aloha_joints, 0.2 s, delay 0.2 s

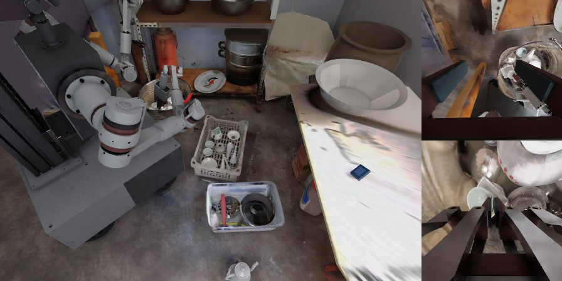R joints 152 -108 -153 -51 61 83 44, 383 188 209, -9 34 -94, 24 -90 -35, 5. L joints -127 -108 87 -119 39 153 -14, 406 403 444, -3 2 -100, 66 -75 -4, 78. Camera -87 -827 1166, 42 48 -77, 75 -66 0
[-2.217, -1.883, 1.520, -2.068, 0.684, 2.670, -0.252, 1.00, 2.646, -1.887, -2.672, -0.883, 1.065, 1.445, 0.766, 0.06]

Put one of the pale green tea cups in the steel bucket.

[-2.217, -1.883, 1.520, -2.068, 0.684, 2.670, -0.252, 1.00, 2.630, -1.897, -2.759, -0.838, 1.089, 1.357, 0.762, 0.00]
